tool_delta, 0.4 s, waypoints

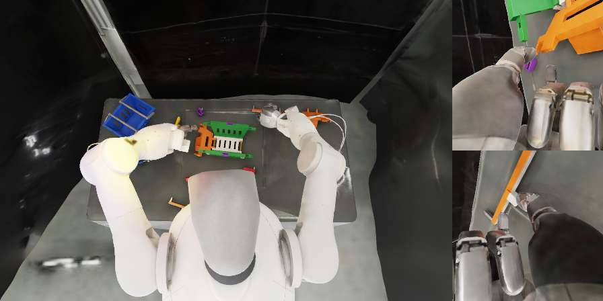R 194 1177 586, 7 71 71, 95 17 -27, 25, tips -47 -76 198, -44 -109 197, -25 -77 96, -5 -80 91, 13 -87 82. L -152 1126 481, 74 60 31, -64 76 8, 26, tips -45 77 195, -44 112 195, -25 77 98, -4 79 93, 14 85 83. Camera 1210, 0 95 32, 100 0 0

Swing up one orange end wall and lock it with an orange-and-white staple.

R498500518501500500503t500499500i500501500 L500500500500500500502t500501500
